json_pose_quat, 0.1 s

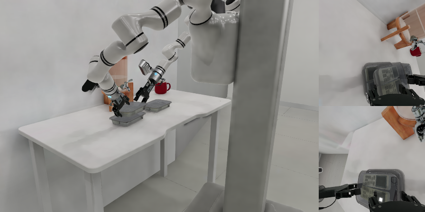R 371 59 86, 14 71 -69, 15 -71 -69, 62. L 359 190 85, 25 -68 -69, -8 -72 69, 62. Camera -394 1014 425, 53 -80 -28, -83 -56 0
{"right": {"position": [0.371, 0.059, 0.086], "rotation": [0.381, -0.919, -0.045, -0.095], "gripper": 0.062}, "left": {"position": [0.359, 0.190, 0.085], "rotation": [0.373, 0.918, 0.009, 0.132], "gripper": 0.062}}

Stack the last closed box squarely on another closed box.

{"right": {"position": [0.384, 0.068, 0.084], "rotation": [0.382, -0.918, -0.047, -0.093]}, "left": {"position": [0.375, 0.192, 0.084], "rotation": [0.377, 0.917, 0.008, 0.133]}}
